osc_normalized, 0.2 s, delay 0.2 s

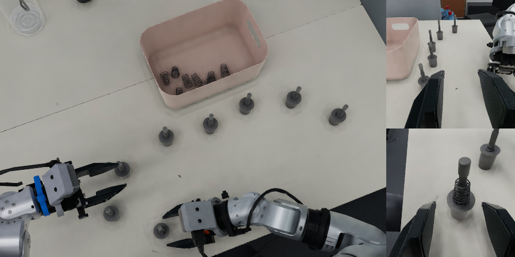R 180 26 38, 11 88 -46, 99 -14 -2, 48. L 279 84 159, 3 -98 -17, -100 -4 2, 33. Camera 73 17 954, 29 -10 -95, -32 -95 0

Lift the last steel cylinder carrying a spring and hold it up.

[-0.001, 0.018, -0.024, 0.000, 0.000, 0.000, -0.12, 0.000, 0.000, 0.000, 0.000, 0.000, 0.000, 0.17]
